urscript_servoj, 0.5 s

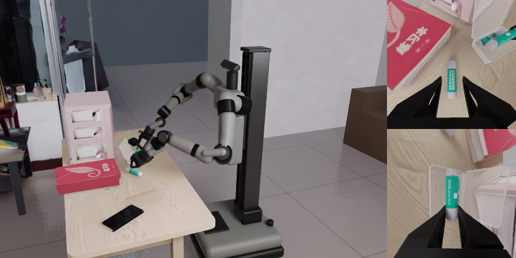R joints -39 59 -56 -127 9 54 -15, 516 -148 58, 56 14 -82, 81 -30 50, 24. L joints -17 32 -24 -119 16 60 -28, 567 55 58, 45 -53 -72, -77 -64 -1, 44. Torso joints 391. Base. Camera 719 1643 824, -26 -90 -34, -96 28 0
servoj([-0.6836, 1.0277, -0.9813, -2.2102, 0.1496, 0.9468, -0.2695]) # right
rq_move(187) # right
servoj([-0.3007, 0.5650, -0.4152, -2.0782, 0.2865, 1.0527, -0.4885]) # left
rq_move(130) # left
set_torso([0.391])
set_base([0.000, 0.000, 0.0000])

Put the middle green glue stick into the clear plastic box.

servoj([-0.6581, 0.9827, -0.9990, -2.1254, 0.0956, 0.9037, -0.2701]) # right
rq_move(222) # right
servoj([-0.2773, 0.5599, -0.4311, -2.0317, 0.2537, 0.9878, -0.4878]) # left
rq_move(127) # left
set_base([0.000, 0.000, 0.0005])
